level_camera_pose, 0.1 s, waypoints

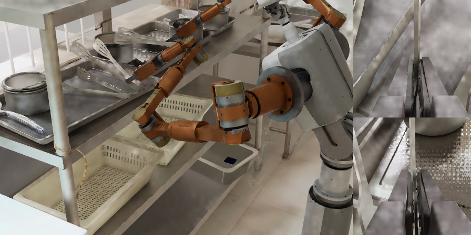R -30 650 1960, -80 59 10, 21 11 97, 2. L -178 723 1714, -80 59 15, 24 9 97, 2. Base. Camera 771, 0 46 89, 100 0 0
R493662740420559510521511597002 L455681679420559515524509597002 B500500500

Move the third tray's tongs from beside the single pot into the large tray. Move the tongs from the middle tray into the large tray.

R493663740420560510521511597000 L456683678421560514525511596016
